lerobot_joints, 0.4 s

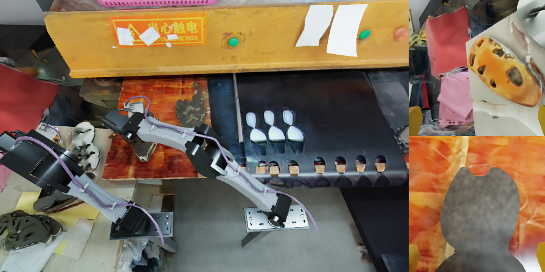R joints 61 147 133 -50 33 47, 362 242 203, 66 6 -75, 10 -99 1, 93. L joints 59 115 68 6 21 80, 313 642 199, 67 42 -62, -21 -69 -70, 93. Camera -154 4 970, 51 -1 -86, -5 -100 -2
{"right_j1.pos": 61.5, "right_j2.pos": 147.2, "right_j3.pos": 133.4, "right_j4.pos": -49.8, "right_j5.pos": 33.2, "right_j6.pos": 47.4, "right_grip.pos": 100, "left_j1.pos": 59.3, "left_j2.pos": 115.0, "left_j3.pos": 67.8, "left_j4.pos": 5.8, "left_j5.pos": 21.0, "left_j6.pos": 79.7, "left_grip.pos": 100}

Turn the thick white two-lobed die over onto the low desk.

{"right_j1.pos": 60.7, "right_j2.pos": 149.4, "right_j3.pos": 133.5, "right_j4.pos": -47.7, "right_j5.pos": 32.4, "right_j6.pos": 45.8, "right_grip.pos": 100, "left_j1.pos": 57.6, "left_j2.pos": 103.3, "left_j3.pos": 55.4, "left_j4.pos": 9.9, "left_j5.pos": 24.8, "left_j6.pos": 60.8, "left_grip.pos": 100}
